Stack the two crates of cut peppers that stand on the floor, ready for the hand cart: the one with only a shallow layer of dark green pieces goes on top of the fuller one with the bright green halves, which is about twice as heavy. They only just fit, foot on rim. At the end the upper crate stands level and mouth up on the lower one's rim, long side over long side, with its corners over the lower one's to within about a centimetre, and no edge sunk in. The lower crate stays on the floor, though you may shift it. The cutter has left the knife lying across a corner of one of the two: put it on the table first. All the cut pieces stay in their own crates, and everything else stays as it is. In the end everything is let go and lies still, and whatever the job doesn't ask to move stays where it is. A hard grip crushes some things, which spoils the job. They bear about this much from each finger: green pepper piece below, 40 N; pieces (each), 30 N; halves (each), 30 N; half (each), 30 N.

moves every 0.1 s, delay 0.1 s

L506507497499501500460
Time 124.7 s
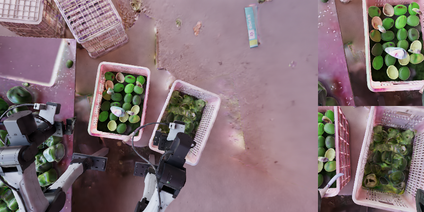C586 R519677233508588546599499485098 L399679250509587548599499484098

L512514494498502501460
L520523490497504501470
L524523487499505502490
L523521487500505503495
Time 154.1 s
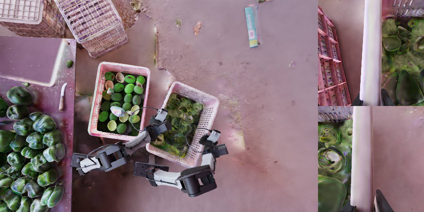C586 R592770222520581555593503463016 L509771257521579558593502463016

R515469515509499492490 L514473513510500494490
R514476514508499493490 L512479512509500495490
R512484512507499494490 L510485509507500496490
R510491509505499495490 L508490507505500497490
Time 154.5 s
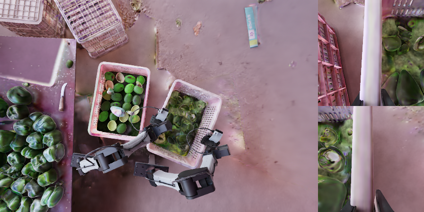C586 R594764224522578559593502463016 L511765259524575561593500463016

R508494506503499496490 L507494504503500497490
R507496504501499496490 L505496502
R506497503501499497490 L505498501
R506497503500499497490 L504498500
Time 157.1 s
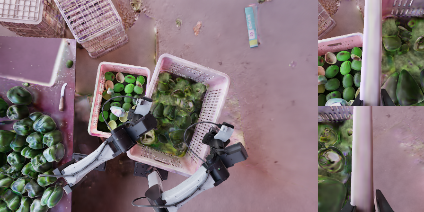C586 R568690239517575564595504470016 L482689266518572567596503471016

R472504511497501494490 L469512512498501496490
R472502513498500494490 L469510513499501496490
R471502514498500495490 L468509514499501496490
R472503514498500495490 L468510513499500496490
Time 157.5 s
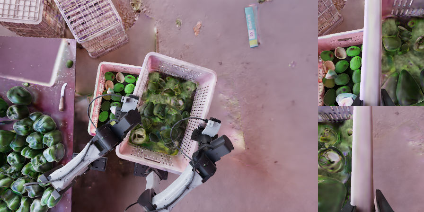C586 R556690243515575564596504473016 L470689268516573567596503474016

R472504514498500494490 L469512513499501496490
R473506514498501495490 L469513514499501496490
R473507515498501494490 L470514515499501496490
R474506516498501494490 L471514515499501496490
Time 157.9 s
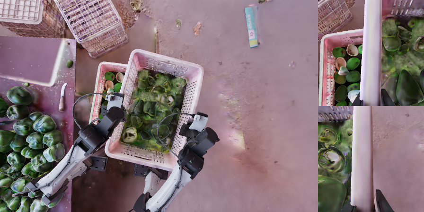C586 R543689249512576564597504478016 L455689270513573567598503478016

R474505516499501494490 L472513516499501496490
R475503517499501493490 L472512518500501495490
R475502517500501493490 L471511519501502495490
R474502518500502493490 L471512519501502495490
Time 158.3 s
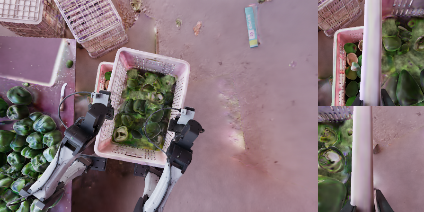C586 R529691254508577563598504482016 L441689271509574567598503482016

R474502518501502493490 L472511520501502495490
R475503519501502493490 L473511521502503495490
R475503520502502492490 L473512522502503495490
R474504521502502492490 L472513523502503494490
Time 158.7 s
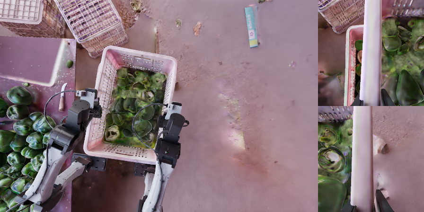C586 R514691259506578563599504486016 L426690272507575566599503486016

R474504523502502492490 L471514525502503494490
R473505525502502492490 L471515526503502494490
R472506528503501492490 L470516527503502494490
R472507531503501492490 L469517528503501494490
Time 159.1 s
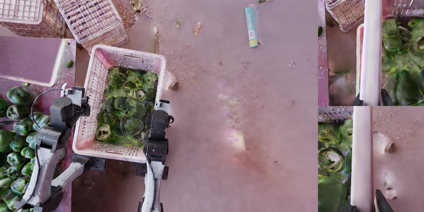C586 R503692260505578562599504486016 L415690273506576565599504487016

R474506532504501492490 L471515529504502494490
R482502531505501491490 L479512529505502493490
R488498529506502490490 L486511531506503492490
R494496527506503489490 L491511532506504491490
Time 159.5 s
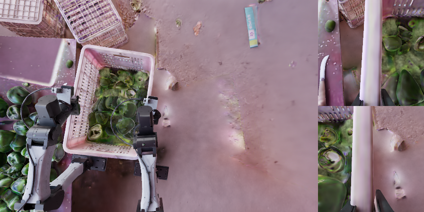C586 R492695264502580560599506489016 L403692274502577564599506490016

R501494526506504489490 L497512532506504491490
R501494526506504488490 L499512533506505490490
R502495526506504488490 L500512534506505490490
R502494526506505488490 L499512534506505490490
